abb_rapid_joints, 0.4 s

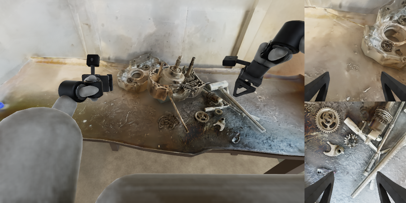R joints -60 63 -55 -104 23 56 -55, 509 -277 159, 10 16 -98, 83 -56 0, 58. L joints 1 39 4 -123 50 45 19, 599 282 133, 87 0 -50, 0 -100 0, 70. Torso joints 708. Base. Camera 62 58 550, 70 0 -72, 1 -100 0
T_ROB_R: MoveAbsJ [-59.5,63.3,-55.1,-103.7,23.1,56.0,-54.8], vmax, fine, tool0;
T_ROB_R: g_MoveTo 58.0;
T_ROB_L: MoveAbsJ [0.9,39.4,3.6,-123.2,49.7,45.2,19.3], vmax, fine, tool0;
T_ROB_L: g_MoveTo 70.4;
Set_torso [708.1];
Set_base [0.0,0.0,0.0];

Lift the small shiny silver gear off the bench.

T_ROB_R: g_MoveTo 59.3;
T_ROB_L: g_MoveTo 70.8;
Set_base [19.9,-2.5,0.1];
